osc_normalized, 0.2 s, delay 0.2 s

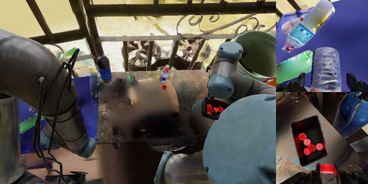R 387 -402 182, -15 -20 -97, -80 60 0, 28. L 394 410 2, 25 52 -82, 38 -83 -41, 83. Camera 78 8 867, 46 -6 -89, -4 -100 5

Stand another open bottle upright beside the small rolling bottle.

[0.138, 0.310, -0.121, 0.080, -0.146, -0.078, 1.00, 0.000, 0.000, 0.000, 0.000, 0.000, 0.000, -0.88]
